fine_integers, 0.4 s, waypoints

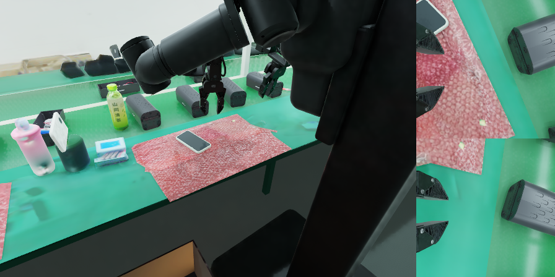R 358 -186 115, 31 2 -95, 8 -100 1, 32. L 364 109 101, 17 -7 -98, -44 -90 -1, 49. Camera -377 595 552, 70 -45 -55, -54 -84 0
35769,-18565,11537,-30960,-1312,-5002,3187,36440,10904,10073,30153,-7002,2806,4884

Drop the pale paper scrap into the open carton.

34958,-24060,13079,-30916,-686,-6051,3241,36913,5697,8962,30114,-7770,1904,4233
